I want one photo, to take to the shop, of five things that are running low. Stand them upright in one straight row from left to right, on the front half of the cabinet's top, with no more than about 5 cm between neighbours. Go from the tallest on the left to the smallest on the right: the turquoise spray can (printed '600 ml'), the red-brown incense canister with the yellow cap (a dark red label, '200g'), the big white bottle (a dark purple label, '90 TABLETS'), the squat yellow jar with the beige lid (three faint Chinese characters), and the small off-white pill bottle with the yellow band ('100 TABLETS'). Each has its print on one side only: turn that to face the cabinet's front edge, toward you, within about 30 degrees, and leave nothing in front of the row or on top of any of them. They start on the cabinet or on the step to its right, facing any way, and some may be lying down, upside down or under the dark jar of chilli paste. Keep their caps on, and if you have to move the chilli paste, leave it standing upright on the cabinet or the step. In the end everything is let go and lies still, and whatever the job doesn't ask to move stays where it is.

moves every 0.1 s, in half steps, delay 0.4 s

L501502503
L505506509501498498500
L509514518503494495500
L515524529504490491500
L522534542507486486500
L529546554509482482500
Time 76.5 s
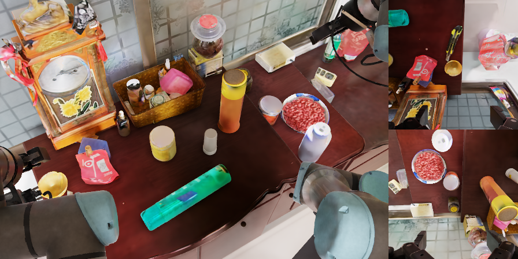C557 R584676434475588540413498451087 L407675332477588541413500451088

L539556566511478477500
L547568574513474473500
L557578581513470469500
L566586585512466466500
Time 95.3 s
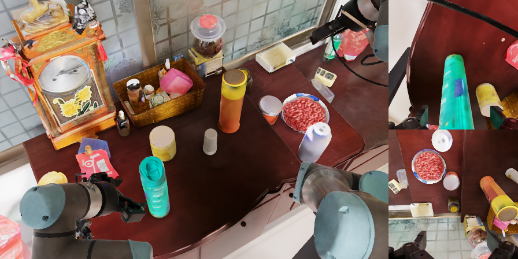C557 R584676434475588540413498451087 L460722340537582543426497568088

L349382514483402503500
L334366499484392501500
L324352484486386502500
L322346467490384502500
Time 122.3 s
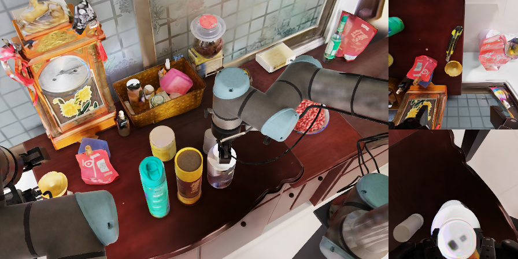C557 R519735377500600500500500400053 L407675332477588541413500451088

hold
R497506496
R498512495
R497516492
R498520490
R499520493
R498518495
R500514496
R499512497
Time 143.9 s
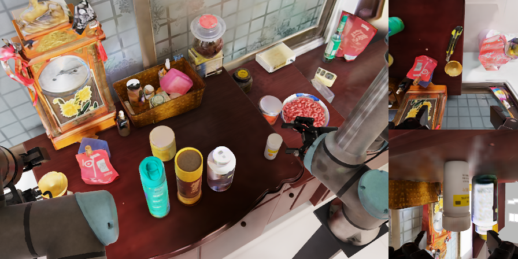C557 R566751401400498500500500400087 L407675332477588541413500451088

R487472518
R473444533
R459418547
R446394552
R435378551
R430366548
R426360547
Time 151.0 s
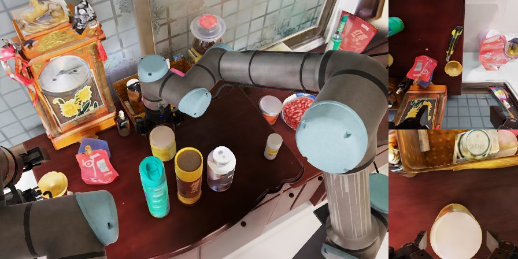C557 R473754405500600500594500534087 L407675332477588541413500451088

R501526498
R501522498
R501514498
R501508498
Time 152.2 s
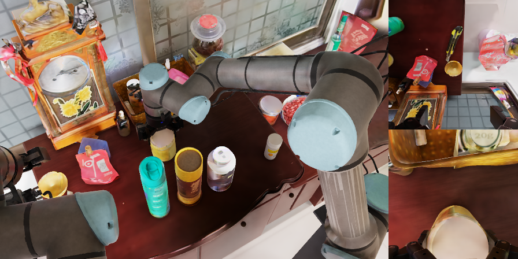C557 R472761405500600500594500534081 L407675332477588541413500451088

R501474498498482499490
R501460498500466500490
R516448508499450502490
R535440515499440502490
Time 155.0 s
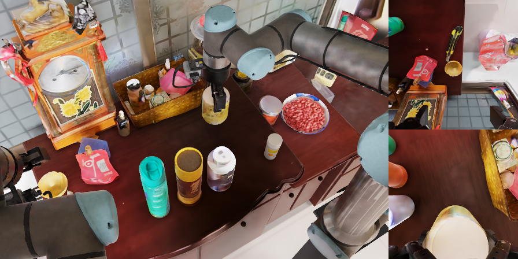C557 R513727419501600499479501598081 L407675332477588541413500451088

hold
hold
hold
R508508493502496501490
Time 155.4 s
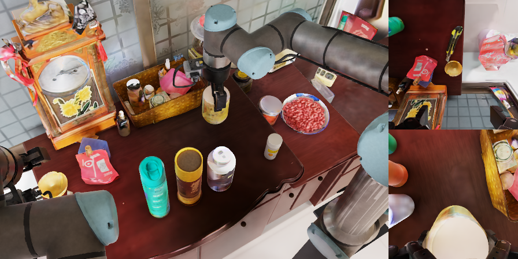C557 R514727419500600500479501598081 L407675332477588541413500451088

R527528475500486500490
R558560448500470500490
R591594417500452500490
R619624387500438500490
R636642366500428500490
R640648357500426500490
R631638363500432500490
R603612388500446500490
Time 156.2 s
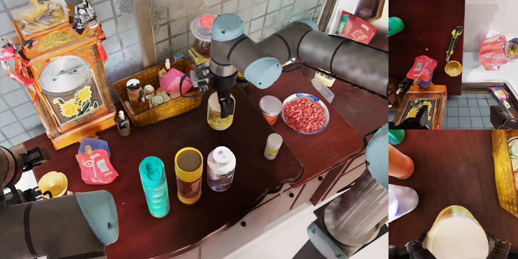C557 R521734412500600500466500594081 L407675332477588541413500451088

R571576423500464500490
R542546454500478500490
R523526476500490500490
R511514487
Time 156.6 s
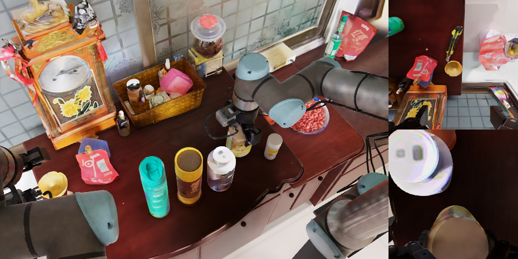C557 R537751396500600500440500580081 L407675332477588541413500451088

R505508494
R504504497
hold
hold
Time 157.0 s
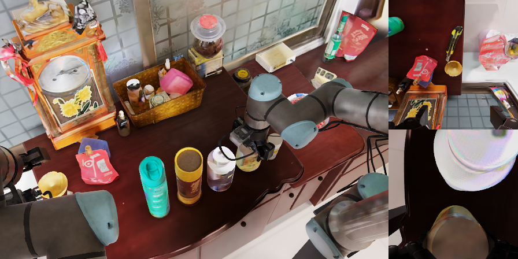C557 R542756391500600500434500575081 L407675332477588541413500451088

hold
hold
hold
R498506499
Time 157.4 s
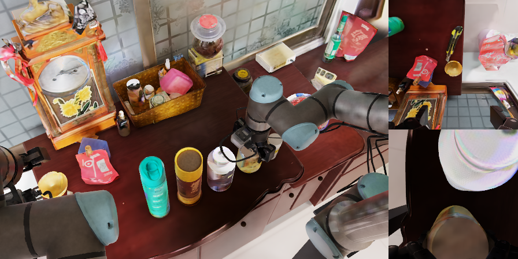C557 R542757390500600500433500575081 L407675332477588541413500451088

R497514496
R495518496
R496522494
R496520494
R498518495
R498514495
R499510497
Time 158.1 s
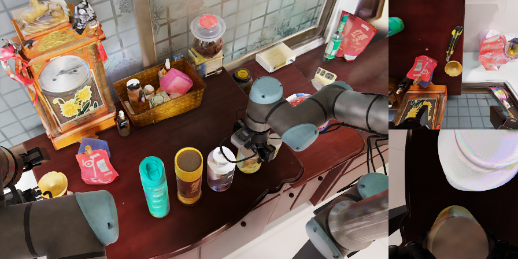C557 R542758390500600500433500575081 L407675332477588541413500451088

R499506497500498500514
R499504497500498500507
R499502497500500500507
R501500498500500500507
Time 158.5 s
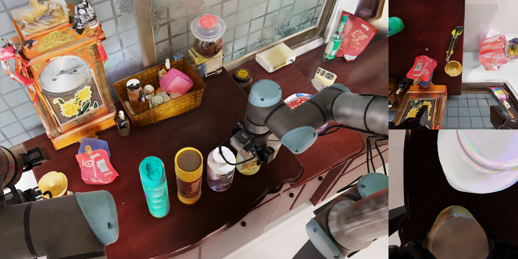C557 R542760390500600500433500575081 L407675332477588541413500451088

R501494498500500500507
R501490498
R501478498
R500470500
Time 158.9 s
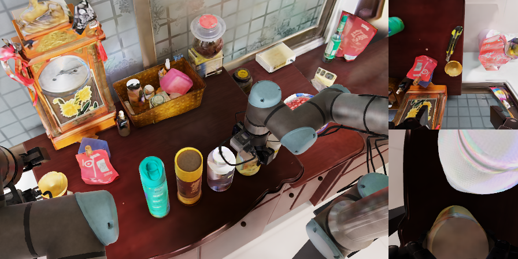C557 R542760390500600500433500574088 L407675332477588541413500451088

R499450502
R499434502
R515422516
R527416531
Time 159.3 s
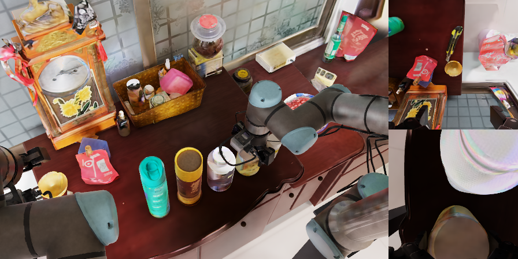C557 R542759389500600500433500574087 L407675332477588541413500451088

R538424541
R543434545
R534454534500464500500
R524470525500430500500
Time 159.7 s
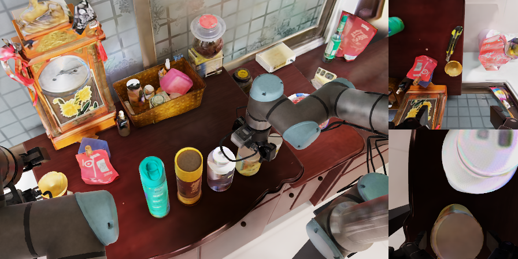C557 R543751390500600500433500574087 L407675332477588541413500451088

R513482515500396500500
R507490508500376500500
R503494504500364500500
R501496503500358500500
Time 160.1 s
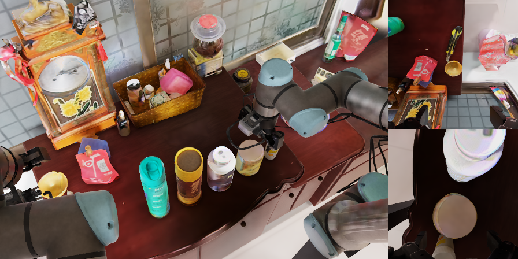C557 R547745395500600500428500569087 L407675332477588541413500451088

R501496503500356500500
R501498503500354500500
R501498503500388500500
R502498501500424500500
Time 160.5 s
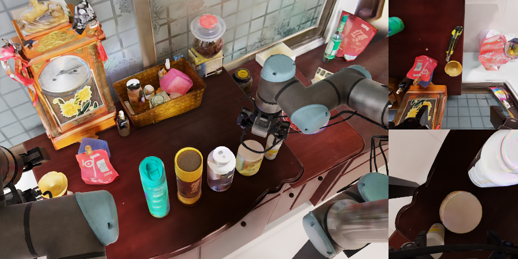C557 R548744395500600500403500524087 L407675332477588541413500451088

R500498500500456500500
R500498500500478500500
R502490510501490503500
R507468532502496505500
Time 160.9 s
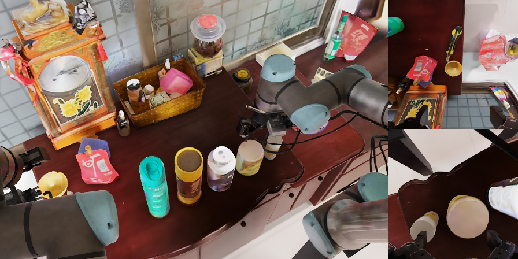C557 R548744395500600500404500470087 L407675332477588541413500451088

R517432566506498514500
R533390602511498523500
R555348635517496528500
R583310655526494533500
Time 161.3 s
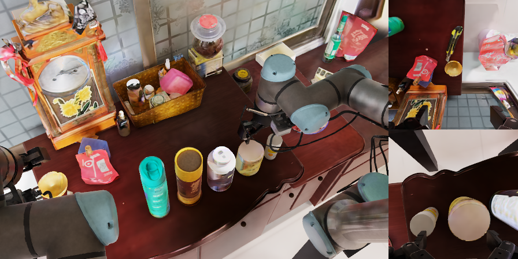C557 R548743396500600500408500461087 L407675332477588541413500451088

R572342626523496527500
R593322625530496526500
R611306616536496522500
R592342589532496517500
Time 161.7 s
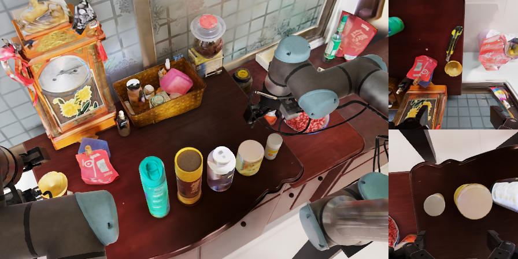C557 R552729409490599505409493459087 L407675332477588541413500451088

R607326581538496514500
R614322568539496510500
R617318557542496505500
R608332543541496502500
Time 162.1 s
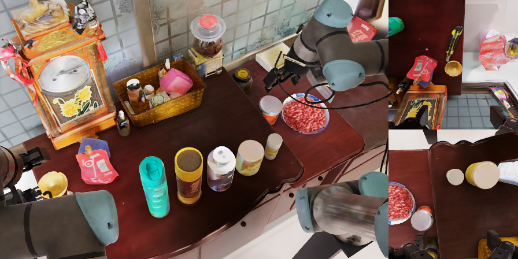C557 R563708424479596517411489456087 L407675332477588541413500451088

R586366528533498500500
R557410516522500500500
R534446508513500500500
R516472503506500501500
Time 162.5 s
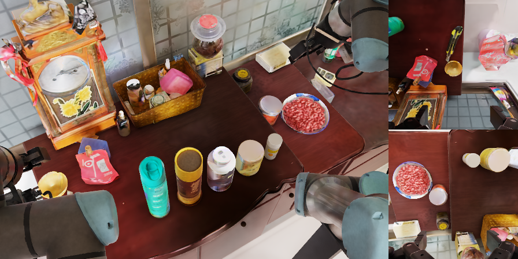C557 R577687432475592532413493452087 L407675332477588541413500451088

R508486502
R504492502
R502496501
hold
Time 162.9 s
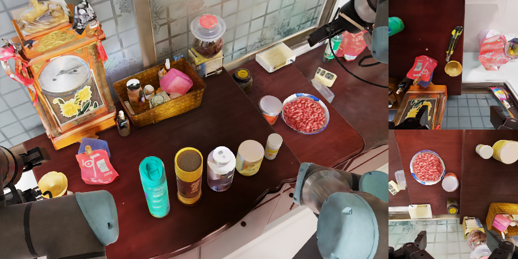C557 R583677434475588540413498451087 L407675332477588541413500451088

hold
hold
hold
hold
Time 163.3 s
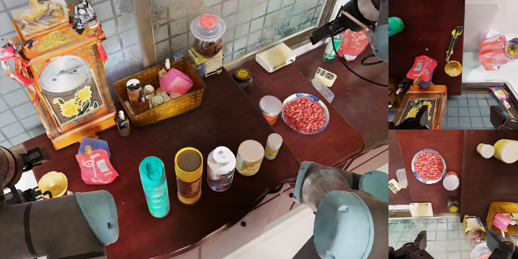C557 R584676434475588540413498451087 L407675332477588541413500451088

hold
hold
hold
hold
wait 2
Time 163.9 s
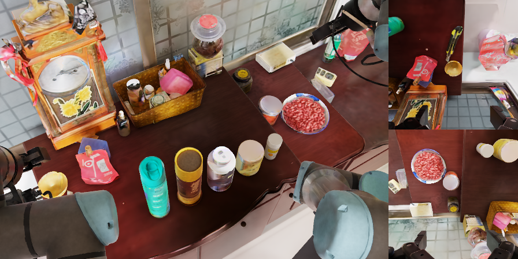C557 R584676434475588540413497451087 L407675332477588541413500451088

hold
hold
hold
hold
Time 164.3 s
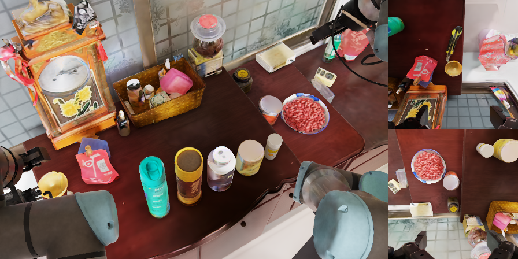C557 R584676434475588540413498451087 L407675332477588541413500451088

done
